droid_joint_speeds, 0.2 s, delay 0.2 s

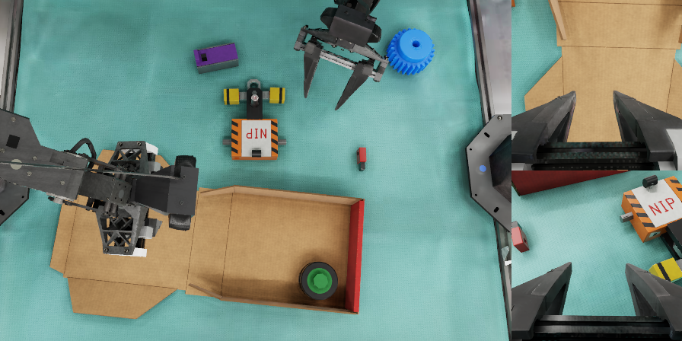R joints -46 30 19 51 78 -140, 131 -123 53, -75 32 -58, 40 92 -1, 51. L joints -13 -7 41 3 39 -11, -66 143 104, -3 -29 -96, -100 7 1, 36. Camera -160 13 786, 22 -2 -98, -1 -100 2

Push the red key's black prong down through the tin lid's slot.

[0.06, -0.06, 0.12, -0.14, 0.05, -0.15, 0.21, -0.07, 0.00, 0.01, 0.03, -0.04, -0.05, 0.46]
